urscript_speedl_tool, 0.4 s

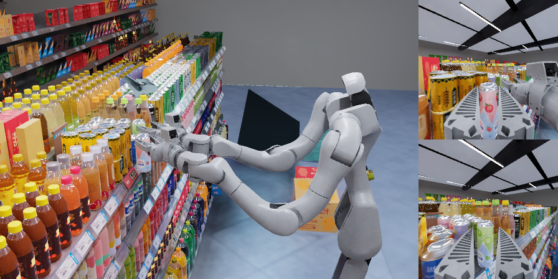R -270 607 1830, -71 -1 70, 70 0 71, 65. L -250 594 1624, -63 0 78, 78 0 63, 53. Base. Camera 733, 0 34 94, 100 0 0

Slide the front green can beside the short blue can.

speedl(in_tool([0.001, 0.000, 0.031, 0.00, 0.00, 0.00]), a=5) # right
rq_move(116) # right
speedl(in_tool([0.000, 0.000, 0.000, 0.00, 0.00, 0.00]), a=5) # left
rq_move(158) # left
set_base([0.000, 0.000, 0.000])
